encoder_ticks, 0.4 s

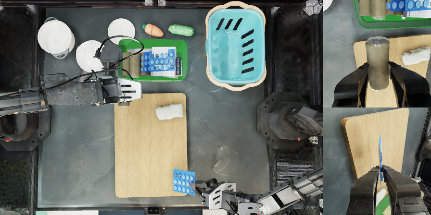R joints 49 -3 41 -66 38 9, -200 -124 113, 2 71 -70, 0 70 71, 3. L joints 10 1 15 6 66 -81, 85 94 150, 9 -13 -99, 0 -99 13, 26. Camera 16 -9 868, 4 -2 -100, 0 -100 2
2603,2018,2518,1298,2478,2153,3,2164,2064,2224,2112,2797,1125,26

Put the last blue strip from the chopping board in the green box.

2601,2007,2511,1300,2476,2146,0,2164,2064,2224,2112,2797,1125,15
